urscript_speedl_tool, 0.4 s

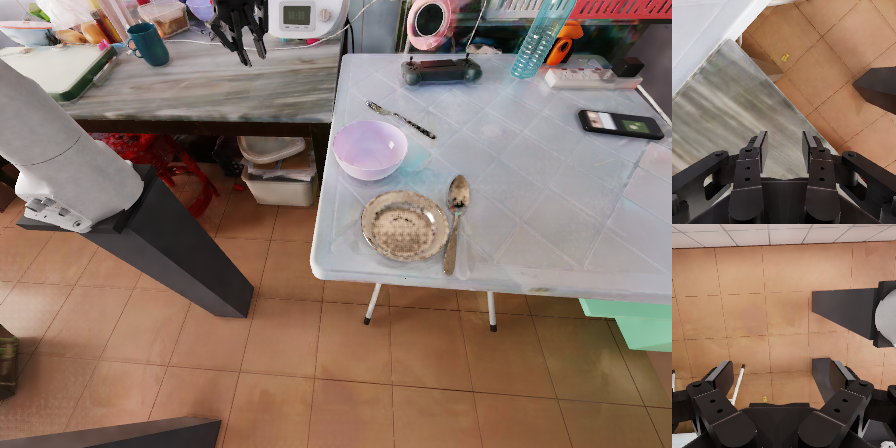R -212 142 -167, -5 100 2, -99 -5 11, 85. L -191 283 626, 8 100 6, -73 10 -68, 32. Camera 441, -3 84 54, 100 3 0

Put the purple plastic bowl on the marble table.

speedl(in_tool([0.000, 0.000, 0.000, 0.00, 0.00, 0.00]), a=5) # right
rq_move(0) # right
speedl(in_tool([0.149, 0.014, -0.001, 0.04, 0.00, -0.09]), a=5) # left
rq_move(160) # left
